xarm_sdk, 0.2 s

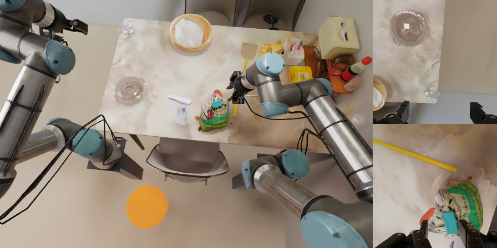R 281 -147 240, 17 22 -96, -96 -17 -21, 48. L 377 488 434, 48 1 -88, -3 100 0, 88. Camera -194 12 1069, 35 2 -94, 10 -100 1
right.set_servo_cartesian([280.9, -147.4, 240.4, -167.7, 10.3, -77.6])
right.set_gripper_position(468)
left.set_servo_cartesian([376.9, 487.8, 433.7, -179.9, 28.9, -178.1])
left.set_gripper_position(850)

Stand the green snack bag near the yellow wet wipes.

right.set_servo_cartesian([254.3, -118.0, 205.8, -163.6, 14.2, -70.6])
